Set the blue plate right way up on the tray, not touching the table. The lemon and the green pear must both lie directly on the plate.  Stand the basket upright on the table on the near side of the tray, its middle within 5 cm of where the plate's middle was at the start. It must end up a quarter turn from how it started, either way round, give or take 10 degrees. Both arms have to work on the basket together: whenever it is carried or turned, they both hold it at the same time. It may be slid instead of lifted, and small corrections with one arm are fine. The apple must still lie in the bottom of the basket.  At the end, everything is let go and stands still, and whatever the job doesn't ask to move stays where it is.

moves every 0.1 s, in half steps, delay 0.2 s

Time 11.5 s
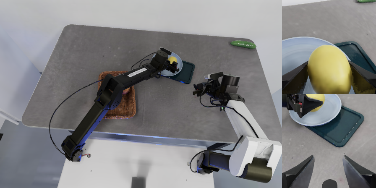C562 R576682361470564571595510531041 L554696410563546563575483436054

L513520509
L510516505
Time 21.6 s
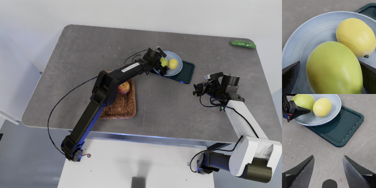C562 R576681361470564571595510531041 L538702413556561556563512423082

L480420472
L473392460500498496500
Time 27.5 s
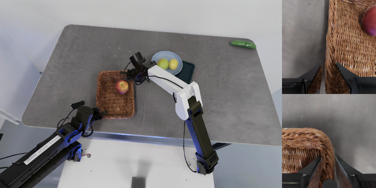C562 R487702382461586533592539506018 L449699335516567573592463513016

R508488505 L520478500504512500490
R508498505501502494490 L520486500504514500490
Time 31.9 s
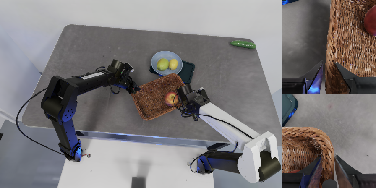C562 R562696341519586548537539416017 L506695363573568507543462418015

R552518455498542498490 L589514505497550492490
R536528469498528498490 L554524494497536492490
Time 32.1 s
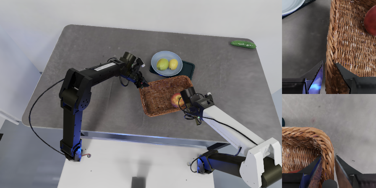C562 R569696337527586544522539411017 L518695368573568494528462412015

R524532480498518498490 L531528483497524492490
R517528491498510496490 L515522483499518492490
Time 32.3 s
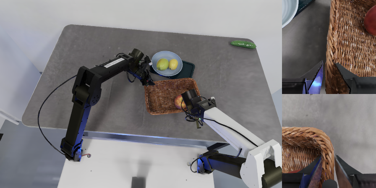C562 R572699334531586540512538408017 L524698370572568486519461410015

R517520493500508496490 L512516481499516490490
R520510494500506496525 L512506481499514490527
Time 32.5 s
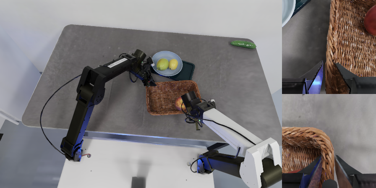C562 R573701333532586539510538408017 L526700371571568484517461409015

R519506490498506494525 L512506477497514490527
R513502489498504496520 L508508479495510492521
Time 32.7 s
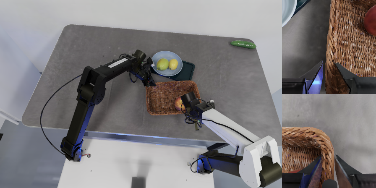C562 R573703334532586539509539408019 L526701371572568484515462409018

R501502492 L507508487496506496500
R497480482 L498484500496504496500
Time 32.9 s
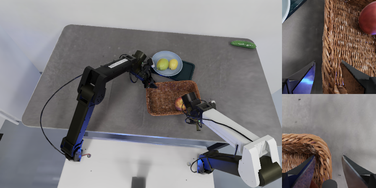C562 R575704333536585538508538408040 L526701369572567481511462408039

R492456475 L491460509496504496500
R504432457 L469438511496504496500
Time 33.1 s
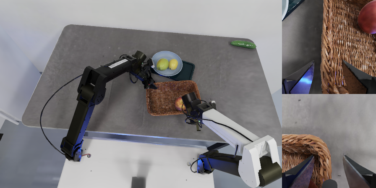C562 R575703333536585538508538408041 L526701369572566481511462408041

R517426442 L452428506494504497500
R525444444494502500500 L453442496494504497500
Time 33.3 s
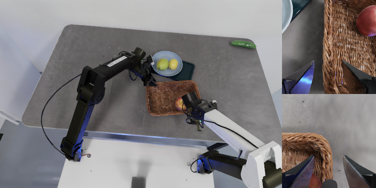C562 R575699332535585539508539408041 L526698371572566481511463408041

R526466452492502501500 L463462489494504497500
R517482466494502500500 L479482484494504497500
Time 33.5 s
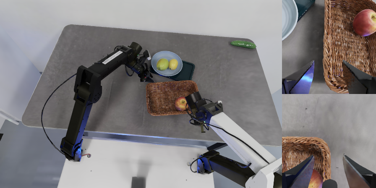C562 R576690327535585540508540409041 L520689373573566482511463408041

R510488477 L487490487494504497500
R505496484 L497494490494504497500
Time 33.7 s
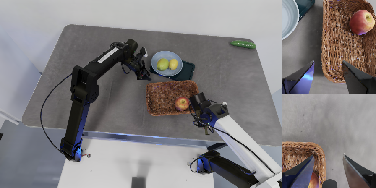C562 R579687324536585539507539408041 L516686373572566482511463408041

R501498490 L501498492494504497500
R497500492 L505502492496504496500
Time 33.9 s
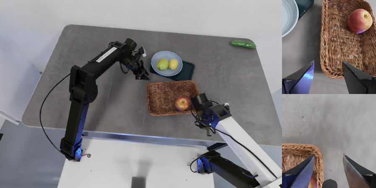C562 R580686322536585538507538408041 L515685373572567481510462408041

R497500492 L505504492494502497500
R497502492 L505506494494502497500
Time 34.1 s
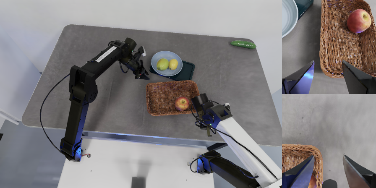C562 R580686322537585538507538408041 L515684373572567481510463408041

R497502492 L505504494494502495500
R497502492 L505504494494502495500
R499502492 L505504494496502496500
R499502492 L505504494496502496500
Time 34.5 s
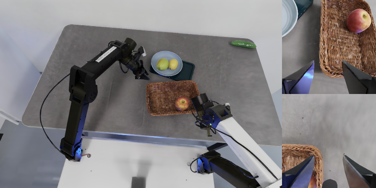C562 R580686322537585538507538408041 L515684372572566481510462408041

R497502492 L505504494496502496500
R497502492 L505502494496502496500
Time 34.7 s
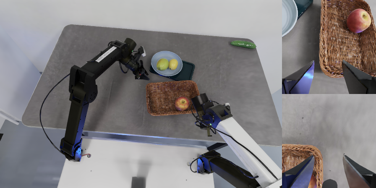C562 R580686322537585538507538408041 L514684372572566481510462408041

R497502492 L506500496496502496500
R497502492 L506500496496502496500
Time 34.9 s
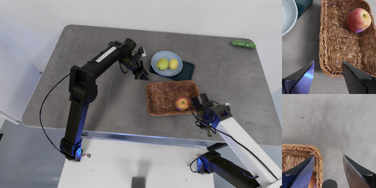C562 R580686322537585538507538408041 L514684372572566480510462408041

R497502492 L505502494496502496500
R499502492 L505504494496502496500
R499502492 L505504494496502496500
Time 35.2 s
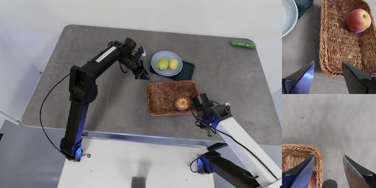C562 R580686322537585538507538408041 L515684372572566481510462408041

R498502494 L506502496496502496500
R498502494 L505502494496502496500
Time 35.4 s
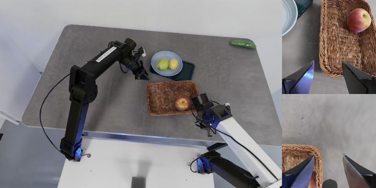C562 R580686322537585538507538408041 L514684372572566480510462408041

R498502494 L505500494496502496500
R498502494 L505502494496502496500
R496502494 L505502494496502496500
R496502494 L505500494496502496500
R498502496 L505500494496502496500
R498502498 L506502496496502496500
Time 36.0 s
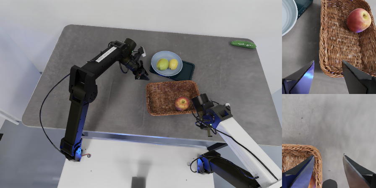C562 R580686322537585538507538408041 L514684372572566480510462408041

R496502498 L506500496496502496500
R496502498 L505500494496502496500
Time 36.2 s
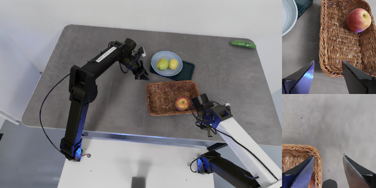C562 R580686322537585537507537408041 L514684372572566481510462408041

R498502498 L505502494496502496500
L505504494494502497500
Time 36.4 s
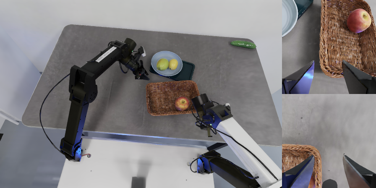C562 R580686322536585537507537408041 L515684372572566481510462408041

R496502498 L505502494496502496500
R496502498 L505502494496502496500
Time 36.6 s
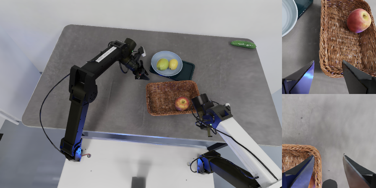C562 R580686322536585537507537408041 L514684372572566481510462408041

R496502498 L505502494496502496500
R498502498 L505502494496502496500
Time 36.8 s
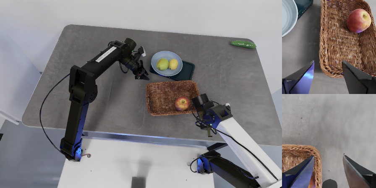C562 R580686322536585537507537408041 L514684372572566481510462408041

L505502494496502496500
R496502498 L505502494496502496500
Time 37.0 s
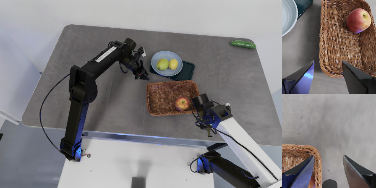C562 R580686322536585537507537408041 L514684372572566481510462408041

R496502498 L506502496496502496500
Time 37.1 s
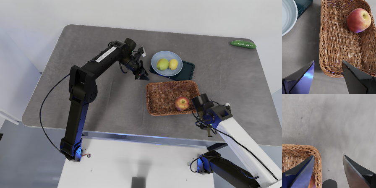C562 R580686322536585537507537408041 L514684372572566480510462408041

done
